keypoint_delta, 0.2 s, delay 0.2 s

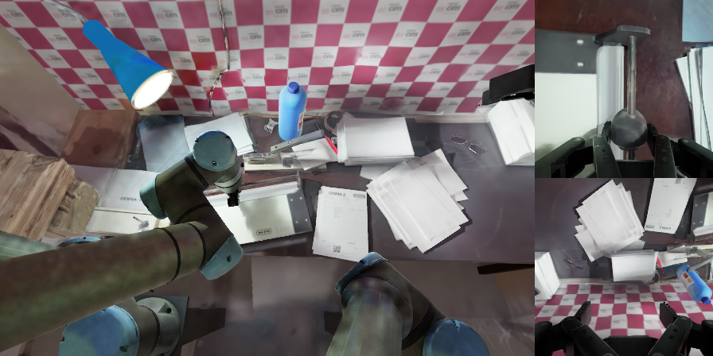R 374 320 286, 3 88 48, -100 1 5, 88. L -119 704 310, -4 98 19, -17 -20 97, 47. Camera 748, -3 90 44, 100 3 0

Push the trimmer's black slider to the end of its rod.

L474499495507508461494492540
